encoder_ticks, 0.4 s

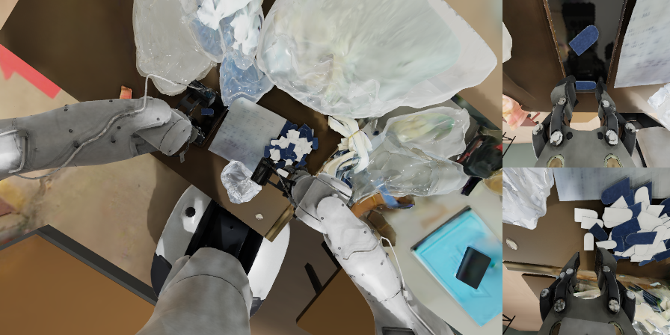R joints -45 -61 19 -92 -50 -25 73, 329 -60 28, 1 17 -98, 100 -7 0, 28. L joints 28 -40 4 -95 4 35 -50, 338 254 28, 4 -1 -100, -18 -98 0, 34. Camera 369 78 728, -8 -3 -100, 42 -91 0
1538,1349,2261,999,1477,1760,2884,28,2368,1598,2090,963,2092,2442,1475,34

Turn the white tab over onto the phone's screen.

1553,1354,2241,999,1487,1770,2876,28,2370,1597,2091,967,2092,2440,1476,32
